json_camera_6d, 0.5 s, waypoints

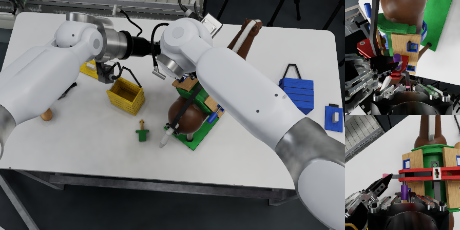R 30 -124 917, 1 1 100, 77 63 -2, 15. L 26 -173 931, 79 -3 61, -60 -22 77, 8. Camera 1081, 0 -35 -94
{"right": {"position": [0.030, -0.124, 0.917], "rotation": [0.633, -0.774, 0.006, 0.774, 0.633, -0.015], "gripper": 0.015}, "left": {"position": [0.026, -0.173, 0.931], "rotation": [-0.111, 0.975, 0.194, -0.600, -0.221, 0.769], "gripper": 0.008}}

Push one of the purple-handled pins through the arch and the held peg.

{"right": {"position": [0.035, -0.130, 0.919], "rotation": [0.633, -0.774, 0.008, 0.774, 0.633, -0.015], "gripper": 0.000}, "left": {"position": [0.025, -0.173, 0.931], "rotation": [-0.111, 0.975, 0.194, -0.600, -0.221, 0.769], "gripper": 0.000}}
